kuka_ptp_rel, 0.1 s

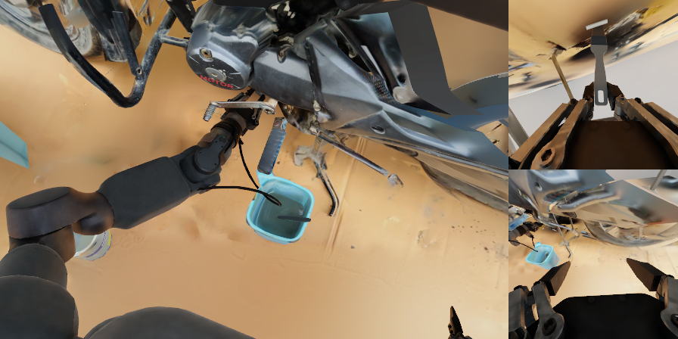R joints -127 65 69 135 33 -26 -23, 290 -335 375, 77 20 -61, 24 -97 -1, 101. L joints 37 -60 32 -57 146 13 23, 659 207 157, 94 -13 -31, 23 93 30, 20. Camera 113 10 1214, 31 12 -94, 37 -93 0

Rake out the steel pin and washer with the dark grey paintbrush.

L: PTP_REL {A1 0.30, A2 1.85, A3 1.08, A4 -2.16, A5 -1.05, A6 -0.45, A7 0.39}
L: GRIP(0.0)
